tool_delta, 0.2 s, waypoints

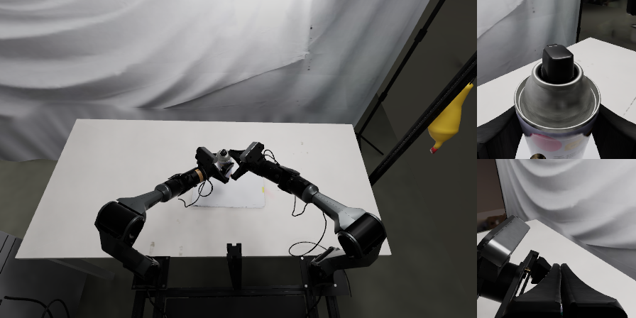R -28 748 508, -77 22 59, 61 1 79, 0. L -60 843 540, 65 34 68, 72 0 -70, 60. Camera 1039, -1 84 54, 100 1 0

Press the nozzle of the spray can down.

R499504531498499500500 L500500500500500500485
